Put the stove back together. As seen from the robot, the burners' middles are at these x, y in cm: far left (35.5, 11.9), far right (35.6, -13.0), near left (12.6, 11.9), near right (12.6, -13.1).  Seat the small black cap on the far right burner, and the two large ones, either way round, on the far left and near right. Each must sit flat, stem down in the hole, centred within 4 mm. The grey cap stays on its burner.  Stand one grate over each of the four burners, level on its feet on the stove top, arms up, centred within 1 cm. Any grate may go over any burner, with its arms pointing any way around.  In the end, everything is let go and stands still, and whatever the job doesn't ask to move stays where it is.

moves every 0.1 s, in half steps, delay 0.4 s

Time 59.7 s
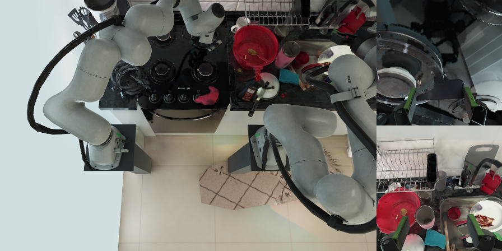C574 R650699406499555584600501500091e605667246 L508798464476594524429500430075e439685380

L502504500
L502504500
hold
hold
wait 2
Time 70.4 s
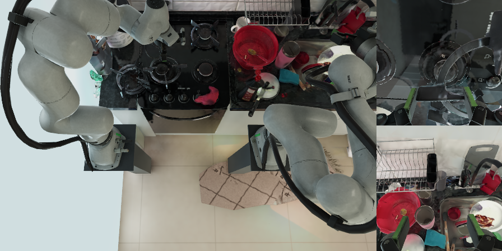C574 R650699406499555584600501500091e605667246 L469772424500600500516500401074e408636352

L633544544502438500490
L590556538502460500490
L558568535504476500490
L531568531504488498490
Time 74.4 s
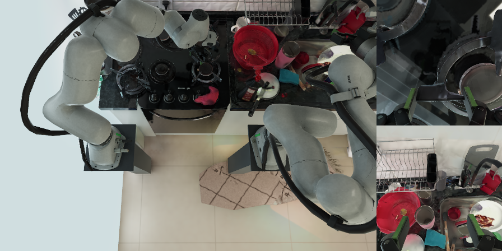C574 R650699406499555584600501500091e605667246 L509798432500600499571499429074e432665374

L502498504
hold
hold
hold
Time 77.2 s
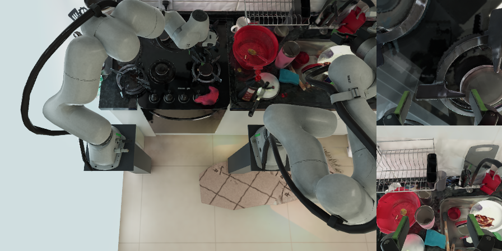C574 R650699406499555584600501500091e605667246 L510799433501600500570499429091e432665374

L339440409496472502500
L328450400498468500500
L325452396500466498500
L327450394502466498500
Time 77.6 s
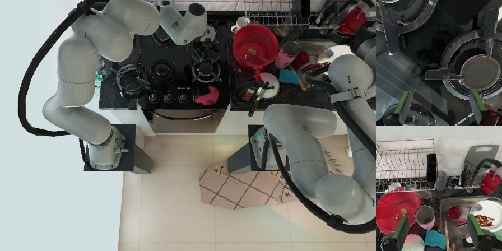C574 R650699406499555584600501500091e605667246 L504788432501600501573500431091e428656369

L329448396502466500500
L331448398504468500500
L334446403504470500500
L336448407506472499500
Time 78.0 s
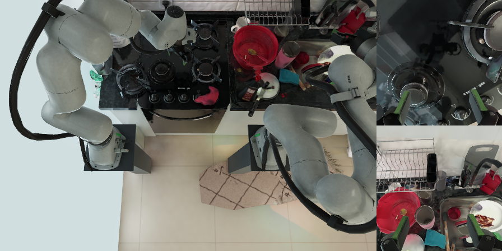C574 R650699406499555584600501500091e605667246 L480782420500600499582500442091e417642357

L358458421506474499500
L375470434508478499500
L418496458508486499500
L451518475506492497500
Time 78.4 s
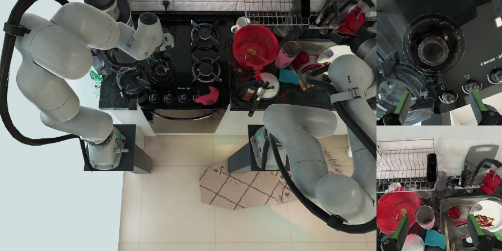C574 R650699406499555584600501500091e605667246 L455777406499600497590499457091e408632339

L481520492
L498514502
L507506509
L509502511
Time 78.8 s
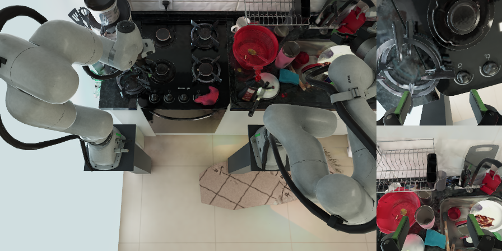C574 R650699406499555584600501500091e605667246 L437775396499600498594501467091e403627323

L509502511
L509502511
L507502509
L507502507
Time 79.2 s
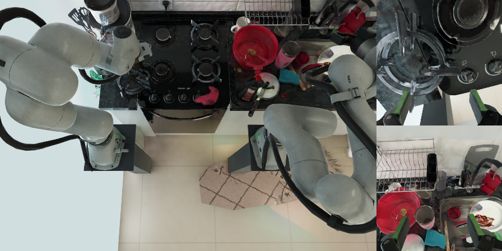C574 R650699406499555584600501500091e605667246 L434776395499600499595501468091e402627322

L507500505
L506500503
L504500502
hold
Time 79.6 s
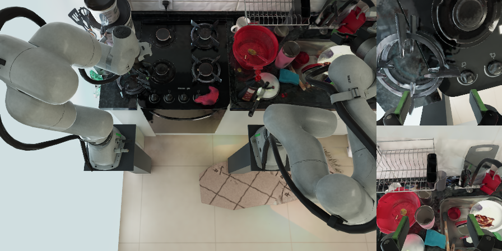C574 R650699406499555584600501500091e605667246 L435777395500600500595500468091e402627323

hold
hold
hold
L500516496500502502500
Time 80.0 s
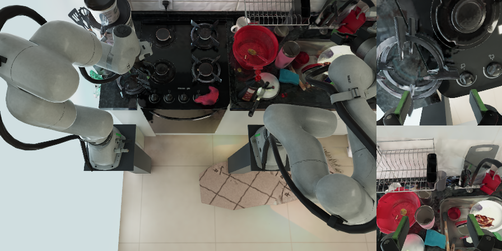C574 R650699406499555584600501500091e605667246 L436777396500600500595500468091e403628324

L499534494500506502500
L501550492502508502500
L499562492502508502500
L497560490
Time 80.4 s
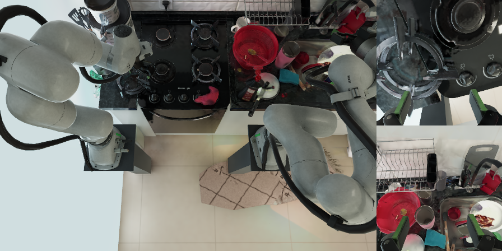C574 R650699406499555584600501500091e605667246 L436777396500600500595500468091e403628325

L497554490
L497544492
L498538496
L498532498
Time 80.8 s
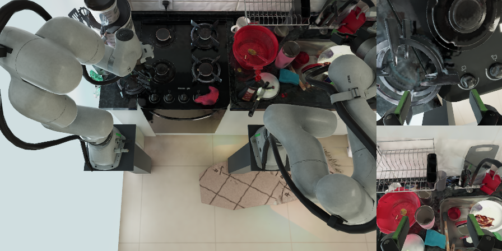C574 R650699406499555584600501500091e605667246 L436783396500600500593500464091e404629330

L498528500
L496518502
L498512504
L498506504
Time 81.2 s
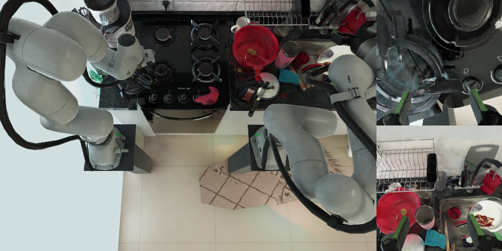C574 R650699406499555584600501500091e605667246 L436789395500600500593500463091e405631338

L498502504
hold
hold
hold
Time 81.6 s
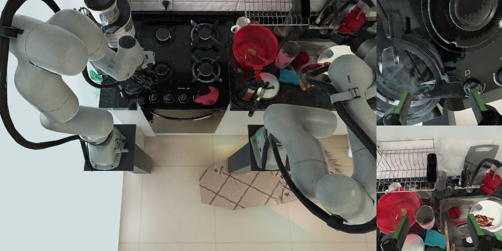C574 R650699406499555584600501500091e605667246 L436792395500600500593500463091e405632342

hold
hold
hold
hold
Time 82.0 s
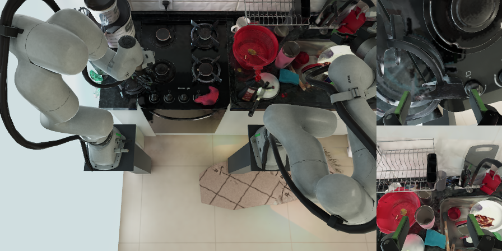C574 R650699406499555584600501500091e605667246 L436792395500600500593500464091e405632342

hold
hold
hold
L498500498500500500460
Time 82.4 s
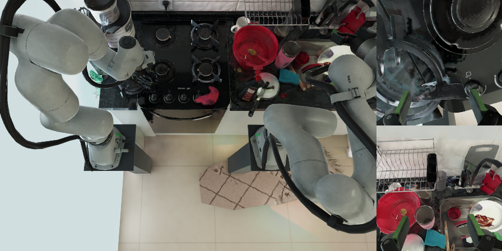C574 R650699406499555584600501500091e605667246 L436792395500600501593501464091e405632343

L498500498500500500460
L498500498500500500460
L500500498500500500460
L498500498498500500460
L498500498498500500460
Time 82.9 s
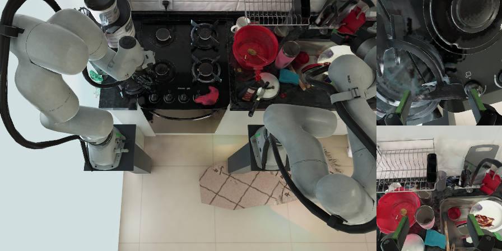C574 R650699406499555584600501500091e605667246 L436792395499600501593501464084e405632343

L498500498498500500460
hold
hold
hold
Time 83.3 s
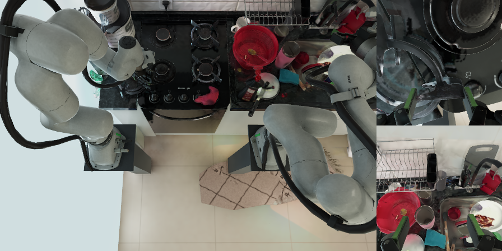C574 R650699406499555584600501500091e605667246 L436792395500600501593501464074e405632343

hold
L500480498
L500460498
L503446506500504500490
L508432517
L523436552502512502490
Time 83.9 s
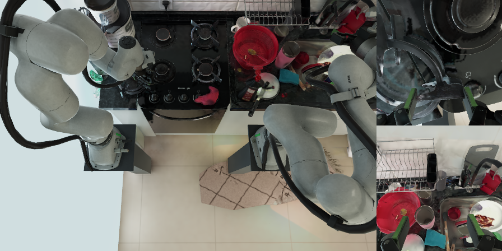C574 R650699406499555584600501500091e605667246 L436792395500600500593500464074e405632342

L538446583502516504490
L562458621502522502490
L576470647502526502490
L588482666500530502490
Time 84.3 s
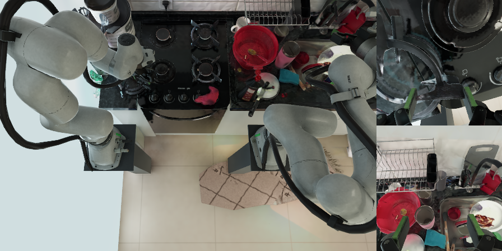C574 R650699406499555584600501500091e605667246 L437788395501600499593499464074e405631339

L591492676498530502490
L592498682496532502490
L592500686496532502490
L592498686498532502490
